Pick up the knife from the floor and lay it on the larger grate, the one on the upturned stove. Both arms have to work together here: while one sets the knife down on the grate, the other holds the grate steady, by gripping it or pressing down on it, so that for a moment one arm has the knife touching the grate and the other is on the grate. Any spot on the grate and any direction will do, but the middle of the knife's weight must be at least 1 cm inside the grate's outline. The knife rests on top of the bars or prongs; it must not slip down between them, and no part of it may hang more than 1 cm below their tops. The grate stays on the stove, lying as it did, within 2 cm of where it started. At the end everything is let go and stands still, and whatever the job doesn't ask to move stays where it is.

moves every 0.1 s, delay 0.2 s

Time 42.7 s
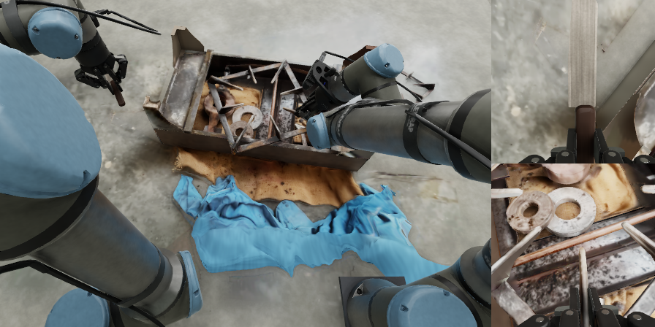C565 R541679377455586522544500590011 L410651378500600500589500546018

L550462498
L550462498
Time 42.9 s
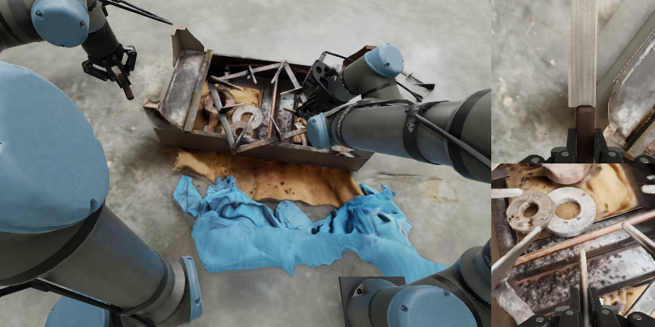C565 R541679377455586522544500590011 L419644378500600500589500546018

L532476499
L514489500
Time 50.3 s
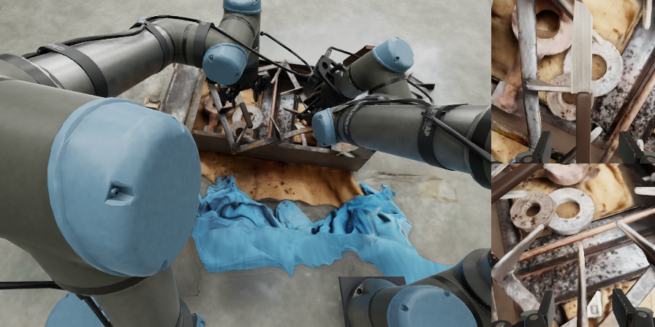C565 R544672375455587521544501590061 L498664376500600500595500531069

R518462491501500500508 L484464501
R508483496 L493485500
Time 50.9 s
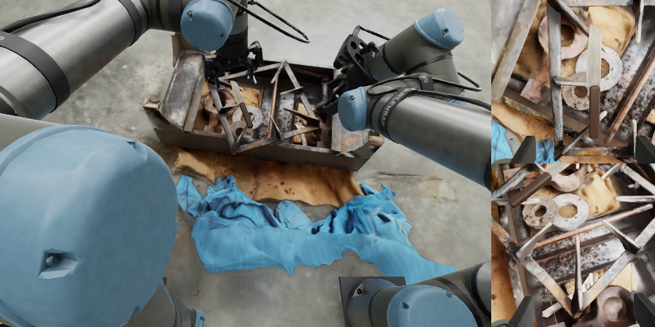C565 R553656371455587522544500590087 L493646377500600500595500531088

hold
hold
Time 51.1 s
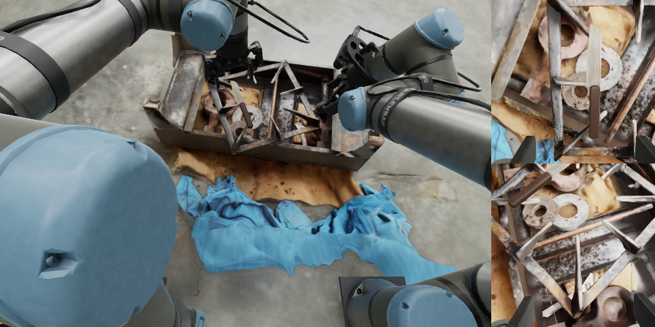C565 R553656371455587522544500590087 L493646376500600500595500531088

hold
hold
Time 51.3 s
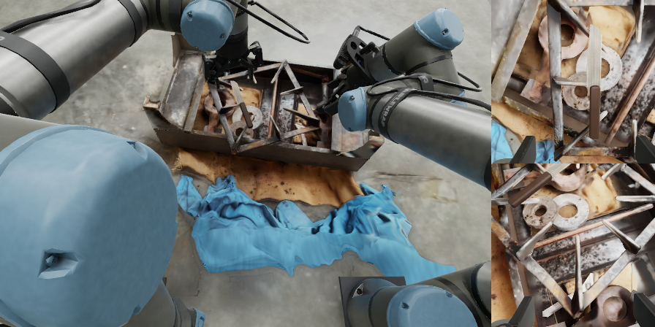C565 R553656371455587522544500590087 L493646376500600500595500531088

hold
hold
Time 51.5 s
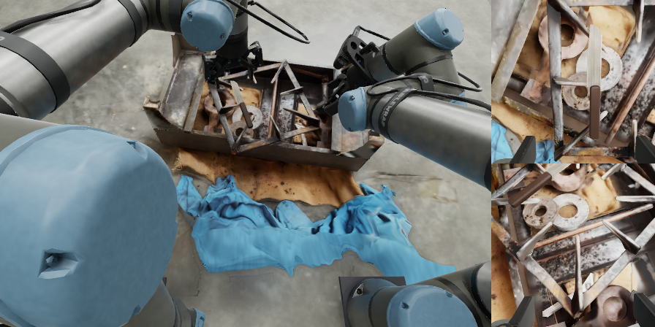C565 R553656371455587522544500590087 L492646376500600500595500531088

hold
hold
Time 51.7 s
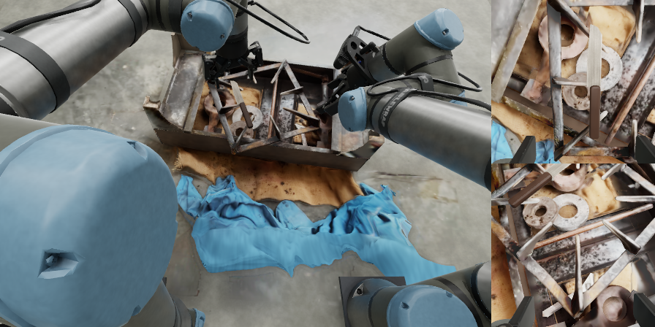C565 R553656371455587522544500590087 L492646376500600500595500531088

hold
hold
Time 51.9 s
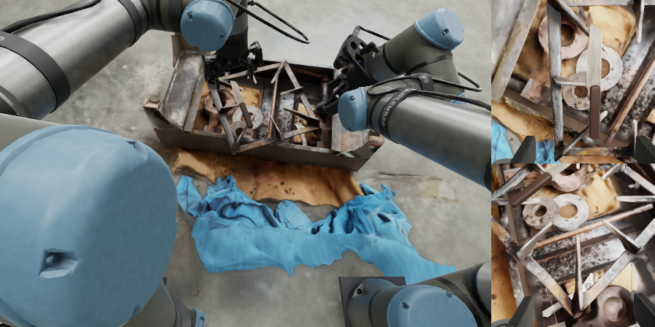C565 R553656371455587522544500590087 L492646376500600500595500531088

done
